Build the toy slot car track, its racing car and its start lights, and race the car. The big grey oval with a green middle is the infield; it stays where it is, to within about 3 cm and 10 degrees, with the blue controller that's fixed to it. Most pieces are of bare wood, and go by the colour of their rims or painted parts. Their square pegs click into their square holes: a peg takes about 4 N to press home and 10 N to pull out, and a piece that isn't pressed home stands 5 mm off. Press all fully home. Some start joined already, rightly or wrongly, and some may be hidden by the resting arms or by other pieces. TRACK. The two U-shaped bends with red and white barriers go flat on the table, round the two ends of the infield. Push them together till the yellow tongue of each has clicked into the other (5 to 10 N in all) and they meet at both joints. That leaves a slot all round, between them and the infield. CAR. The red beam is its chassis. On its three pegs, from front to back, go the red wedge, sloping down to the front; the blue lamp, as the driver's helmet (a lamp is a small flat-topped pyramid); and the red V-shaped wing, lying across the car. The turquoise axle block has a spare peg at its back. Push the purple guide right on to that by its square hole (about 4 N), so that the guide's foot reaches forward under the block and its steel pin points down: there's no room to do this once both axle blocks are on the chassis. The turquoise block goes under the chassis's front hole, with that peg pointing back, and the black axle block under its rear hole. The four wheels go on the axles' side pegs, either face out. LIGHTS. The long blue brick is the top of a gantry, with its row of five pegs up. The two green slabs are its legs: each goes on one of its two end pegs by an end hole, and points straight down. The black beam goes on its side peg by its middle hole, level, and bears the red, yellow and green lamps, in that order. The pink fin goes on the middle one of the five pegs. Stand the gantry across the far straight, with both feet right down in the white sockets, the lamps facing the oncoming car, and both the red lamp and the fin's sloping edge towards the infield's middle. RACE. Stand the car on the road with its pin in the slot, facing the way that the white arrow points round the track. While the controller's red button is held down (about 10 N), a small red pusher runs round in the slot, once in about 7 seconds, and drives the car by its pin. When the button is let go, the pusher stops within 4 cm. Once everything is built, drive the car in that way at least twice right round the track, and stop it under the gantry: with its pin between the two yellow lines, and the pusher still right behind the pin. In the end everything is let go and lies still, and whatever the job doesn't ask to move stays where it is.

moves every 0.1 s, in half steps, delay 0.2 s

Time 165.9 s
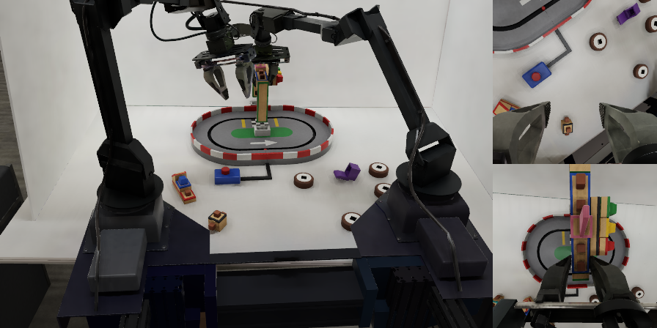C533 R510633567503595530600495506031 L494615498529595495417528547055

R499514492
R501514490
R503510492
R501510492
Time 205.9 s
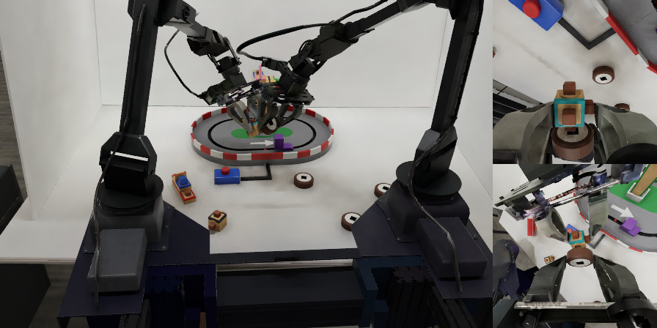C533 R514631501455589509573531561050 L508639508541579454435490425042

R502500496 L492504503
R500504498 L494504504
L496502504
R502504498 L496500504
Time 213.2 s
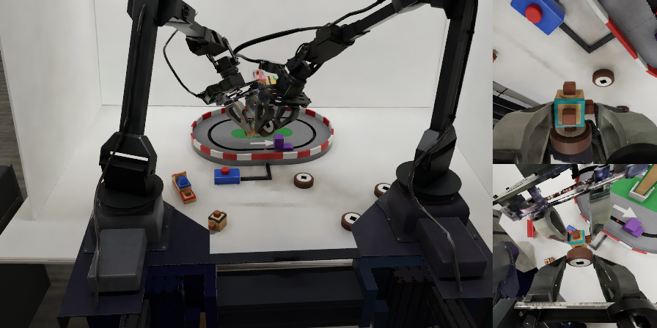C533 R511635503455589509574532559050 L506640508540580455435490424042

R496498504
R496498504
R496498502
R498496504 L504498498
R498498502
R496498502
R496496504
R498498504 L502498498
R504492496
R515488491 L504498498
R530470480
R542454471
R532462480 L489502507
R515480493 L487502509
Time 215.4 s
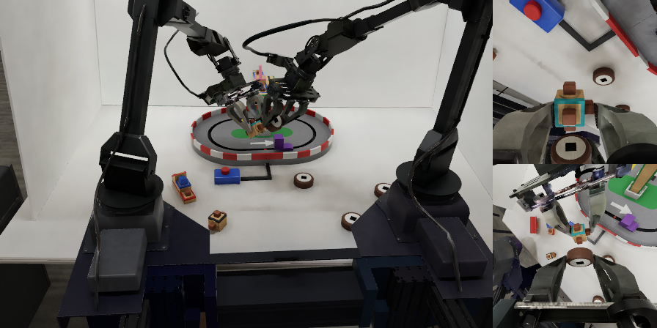C533 R515630500455589509573532560050 L507640508540579454435490425042

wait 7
R494506506
R487512509500500498490
R481516513
R477516514502498496490
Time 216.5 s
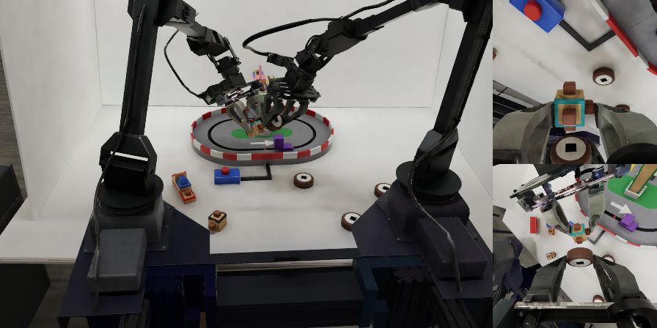C533 R515630500455589509574531560050 L507640508540579454435490425042

R477514512
R479514509
R483510507
R488504505
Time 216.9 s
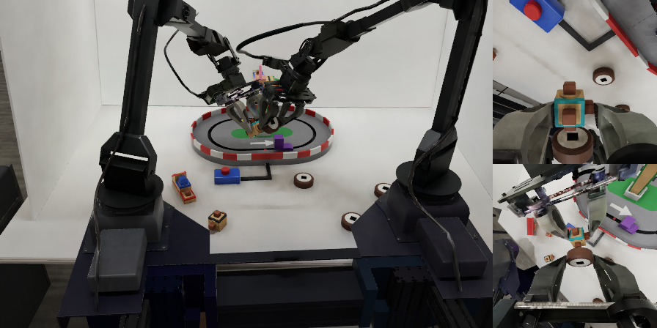C533 R513633502457590509574530560050 L507640508540579454435490425042

R490500501
R492502499
R490500501
R494500502
R496500500
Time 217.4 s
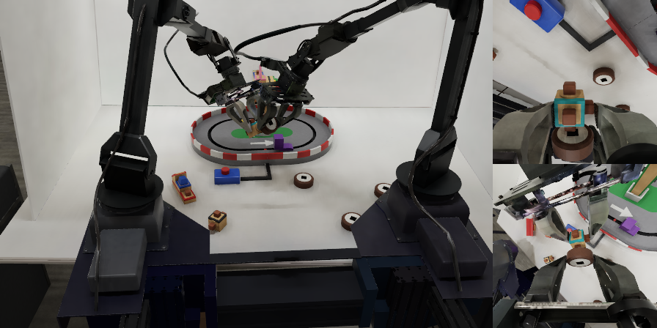C533 R512633503457590509574530560050 L507640508540579454435490425042

hold
hold
R498500500498502502490
R498500500496504504490
hold
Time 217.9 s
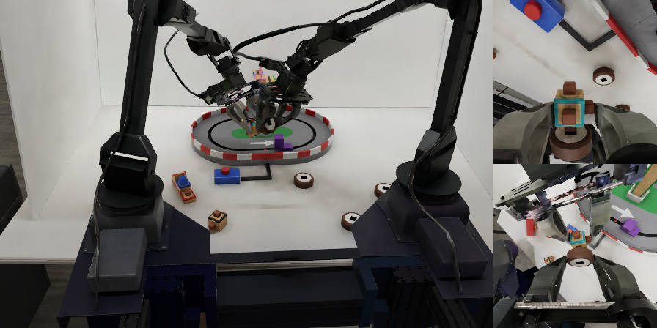C533 R512633503456590509574530560050 L507640508540579454435490425042

hold
R502502504
R502504506
R502504504
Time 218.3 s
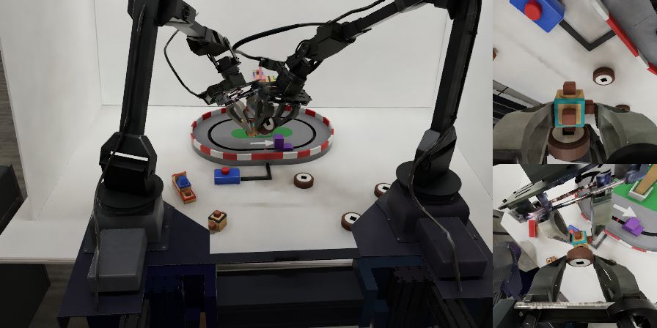C533 R511633502455589508574532559050 L507640508540579454435490425042

hold
hold
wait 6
R500498502
R500500504
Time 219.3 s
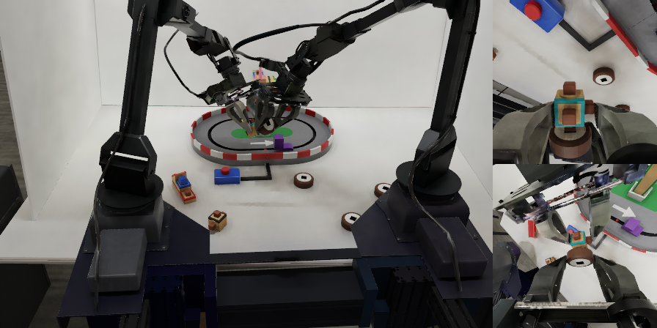C533 R511634503455589508574532559050 L507640508540579454435490425042

R500502504
R498502504
R500504504
R500502504
R498500504
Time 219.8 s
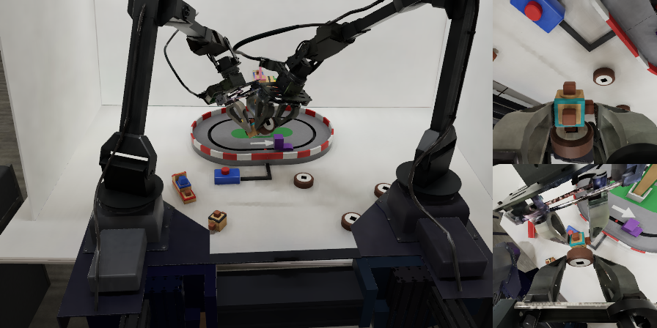C533 R511634504455589508574532559050 L507640508540580455435490425042

R498498506
R498496506
R498498502
R500506498
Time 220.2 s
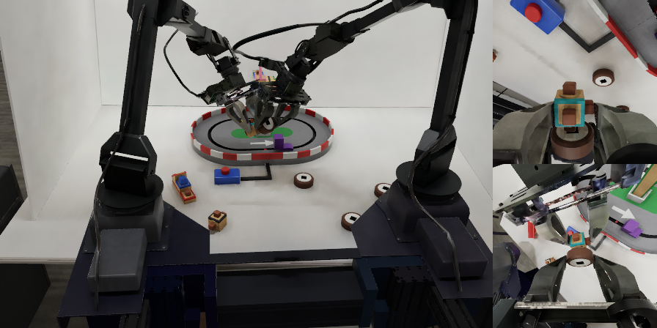C533 R511634504455589508574532559050 L506640508540580455435490424042

R504512494
R504510494
R506510494
R507510492
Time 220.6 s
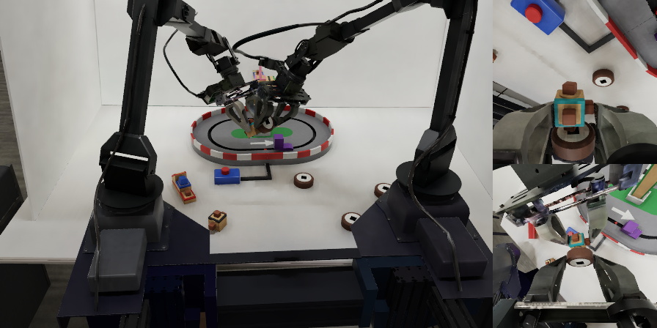C533 R510634505455589509574532559050 L506640508540580455435490424042

R502508496 L504500498
R500506496
R500506496
R498504498
R500506498
R500504498
R500506498
R500504498
R500506498
R500504500
R500506498
R500504500
hold
R500504498
R500504500
R498504498
R500504498
R506496494
R512486495
R530472478502500502490
R545460463
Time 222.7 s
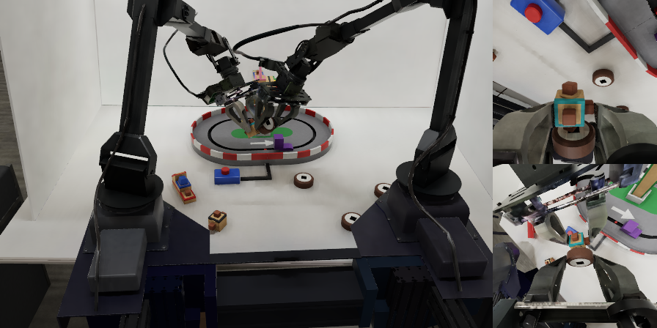C533 R511634504455589508574532559050 L506640508541579455436490424042

R533470466502502502490 L489504507
R516492477 L485504509
R505506488 L485502511
R502508494 L489502509
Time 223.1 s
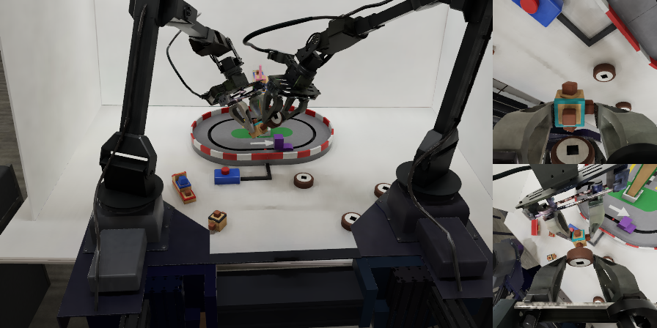C533 R515628501454588510574532559050 L508639507540579454434490425042

R503508492 L491500507
R503506492 L498500502
R503506492
R503506492
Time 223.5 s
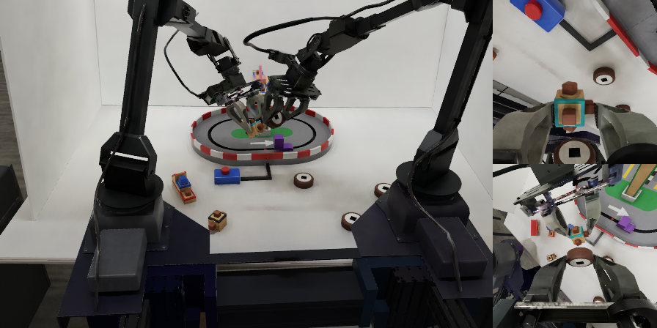C533 R516628501454588511574532559050 L507640508540579454435489425042

R501506492
R503506492
R501506492
R500502494
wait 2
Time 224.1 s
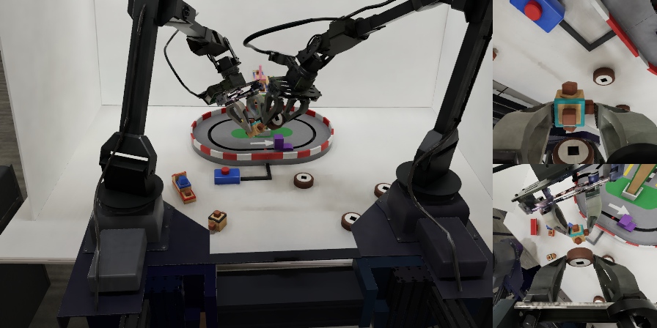C533 R516629500454588510574532559050 L507640508540579454435490425042

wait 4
R494508504515486489490
R487514509532472476490
R479518513542460469490
R475512518544456469490
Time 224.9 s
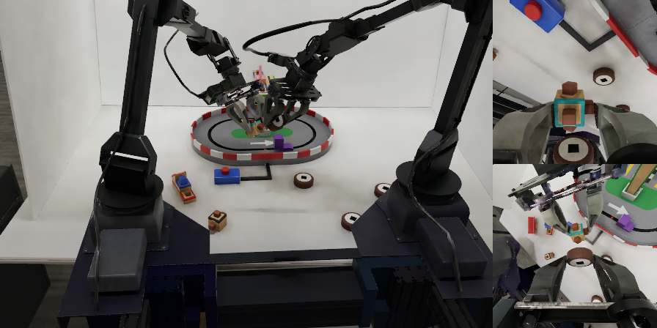C533 R516630500458590512573526563050 L507640508540579454435490425042

R478510520532472480490
R480506521517488493490
R485500519508496501490
R489494515
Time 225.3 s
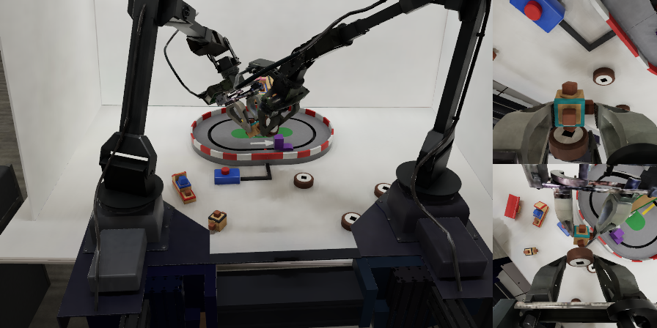C533 R513634501469592523560501580050 L507640508540579454435490425042

R493494512
R493494512
R493492512
R493492512
R495494510
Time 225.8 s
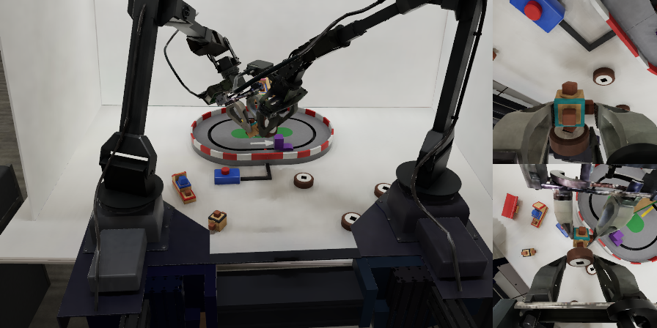C533 R513635502468592523560500580050 L507640508540579454435490425042

R498496506
hold
hold
hold
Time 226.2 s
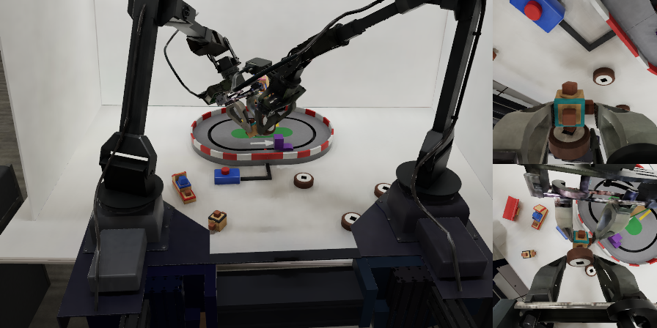C533 R512634503468591524560500580050 L507640508540579454435490425042

hold
R498498502500500498490
R500498504498502494490
hold
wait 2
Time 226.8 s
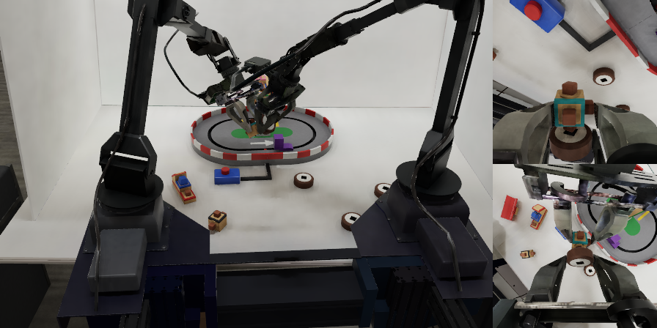C533 R512633504470592524560498580050 L507640508540579454435490425042

R496502498
R496502498
hold
hold
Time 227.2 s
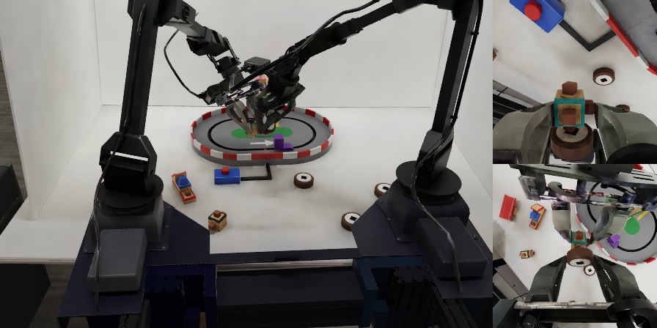C533 R512633504470592524560498580050 L507640508540579454435490425042

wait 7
R502502502
R500504502
R500504504
R498504504
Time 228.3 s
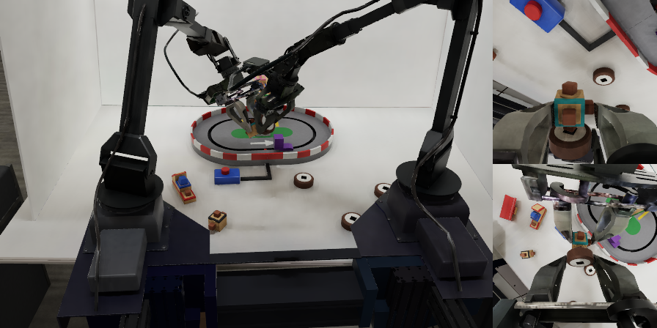C533 R512634504471592524560498580050 L507640508540579454435490425042

R498504504
R498504504
R502504506
R503502510
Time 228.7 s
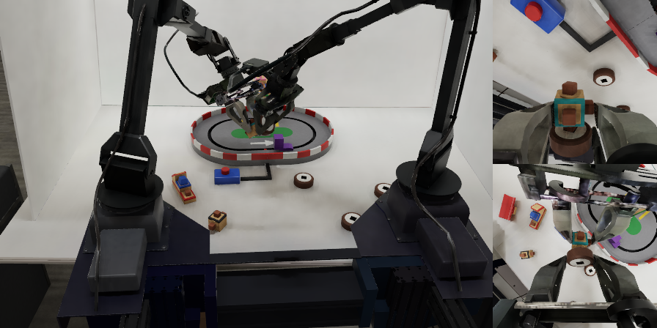C533 R511634504471593524560498580050 L506640508540580455435490425042

R505502508
R506502506
R498500500
R494500494
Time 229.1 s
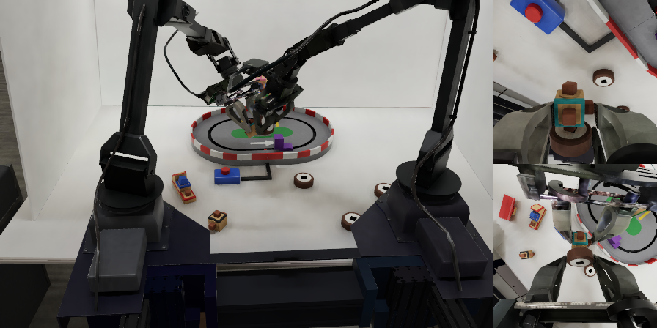C533 R511634504470592524560498580050 L506640508540580455435490425042

R492500493
R494500494
R496500496
R498502502
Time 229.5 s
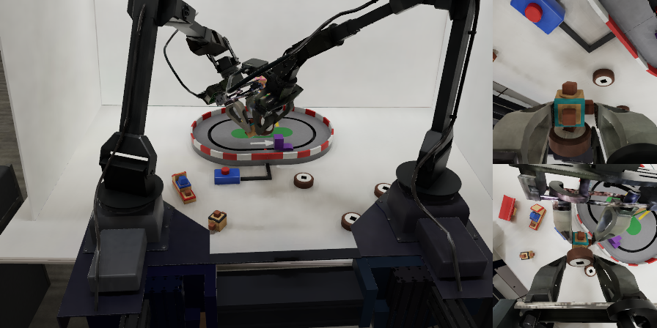C533 R511634504471592524561498579050 L506640508540580455435490424042

R500504506
R500504504
R502504504
R500500504
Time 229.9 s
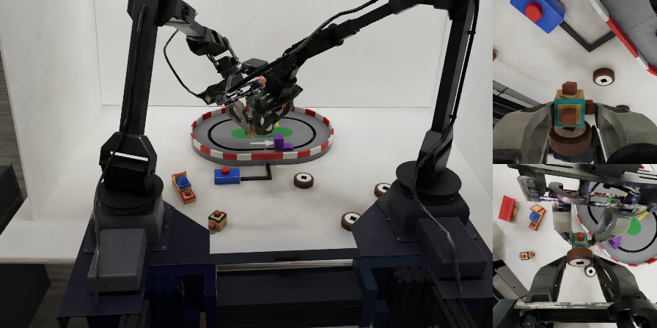C533 R511635504471592524561498579050 L507640508540579454435490425042

R502500502
L498502502
L496502502
hold
hold
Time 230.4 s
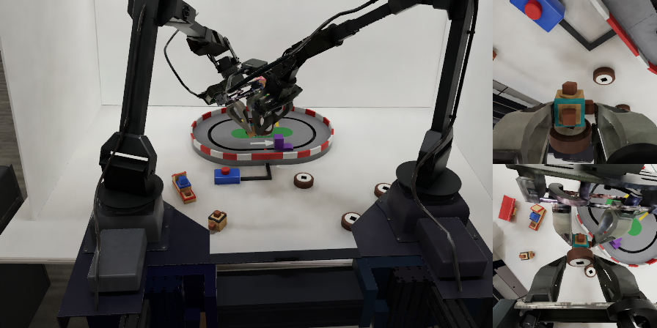C533 R511635504471592524560498580050 L507640508540579454435490425042

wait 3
R498504504
R492508505
R487508507
R485508509500496500490
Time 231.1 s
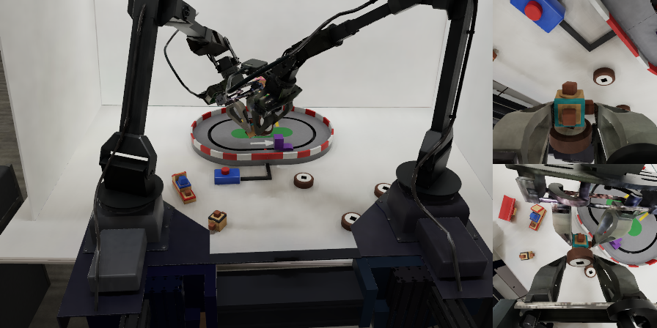C533 R510635505470592524560498580050 L506640508540580455435490425042

R485508509 L504500496
R485508509500496500490 L508498495
R483506511 L506500494
R483508509502496502490 L513498493
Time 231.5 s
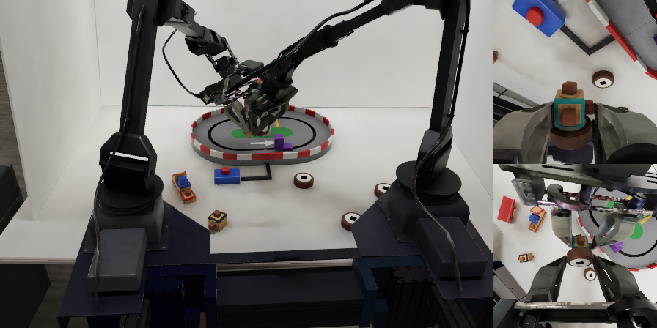C533 R508636506470592524559498581050 L505640509540580455436490424042

R487504507 L517498489
R492504503 L519496487
R496504504 L523494486498504496490
R496502502 L523494486498504496490
